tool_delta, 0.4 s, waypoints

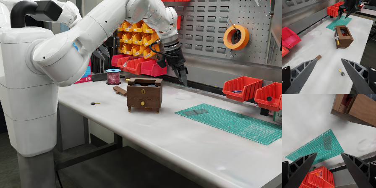R 191 319 1302, 32 95 7, -16 -2 99, 69. L -181 250 1517, 65 74 -17, -25 0 -97, 68. Camera 471, 0 28 96, 100 0 0

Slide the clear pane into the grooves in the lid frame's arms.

R491490616499492491501 L500500500500500500499
